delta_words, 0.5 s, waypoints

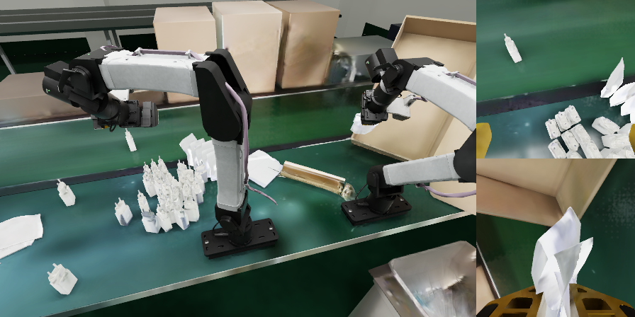R 412 414 695, 15 82 55, -11 57 -81, 13. L -284 350 575, -4 68 73, 100 -1 7, 94. Camera 613, 0 65 76, 100 0 0

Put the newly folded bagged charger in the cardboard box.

R right 160 down 54 near 14 tipaway 7 cw 25 tipleft 1 close 13 L right 0 tipaway 0
